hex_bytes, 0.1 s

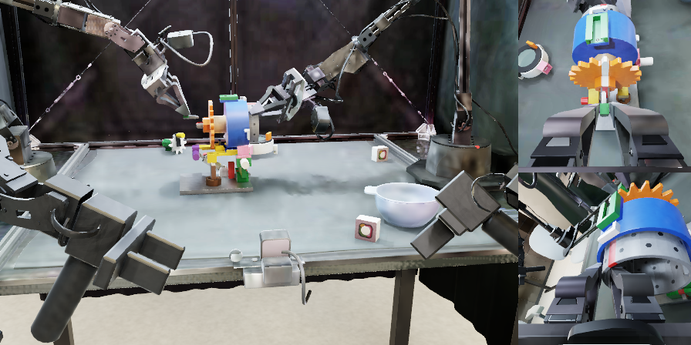R -6 198 1067, -77 32 -56, -18 72 67, 3. L -159 194 1069, 61 77 21, 14 16 -98, 8. Camera 369, 0 30 95, 100 0 0

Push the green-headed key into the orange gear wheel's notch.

800800800800800800FFF7F18058158017F67FEFFF
